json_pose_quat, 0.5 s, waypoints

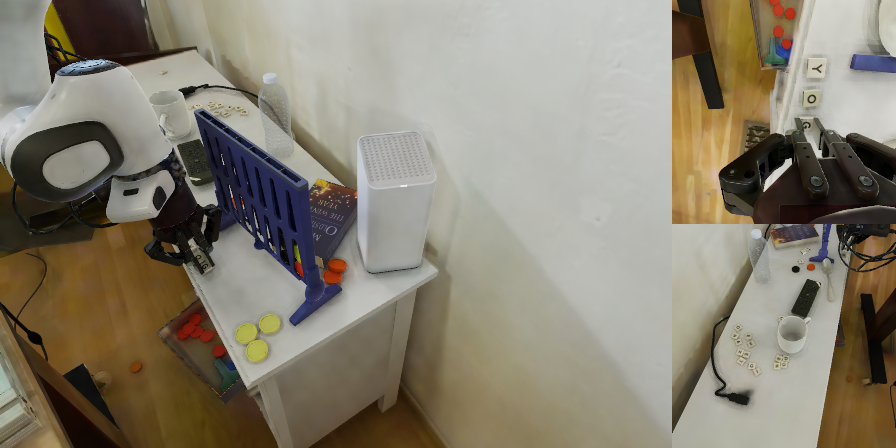R 348 -93 20, 8 -13 -99, 100 -1 8, 17. Camera 184 -597 556, 50 52 -69, 70 -71 -3
{"arm": {"position": [0.348, -0.093, 0.020], "rotation": [0.076, 0.709, 0.701, -0.017], "gripper": 0.017}}

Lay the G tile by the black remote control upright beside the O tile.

{"arm": {"position": [0.350, -0.094, 0.016], "rotation": [0.078, 0.709, 0.701, -0.016], "gripper": 0.000}}
